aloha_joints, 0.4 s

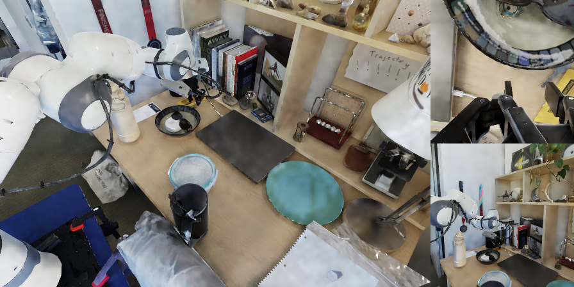R joints 11 55 14 -67 -16 132 12, 768 283 95, 20 7 -98, -25 97 2, 42. Camera 273 -454 744, 44 53 -72, 77 -64 0
[0.189, 0.969, 0.252, -1.163, -0.284, 2.301, 0.213, 0.48]

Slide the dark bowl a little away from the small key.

[0.231, 1.083, 0.234, -0.970, -0.286, 2.209, 0.233, 0.48]
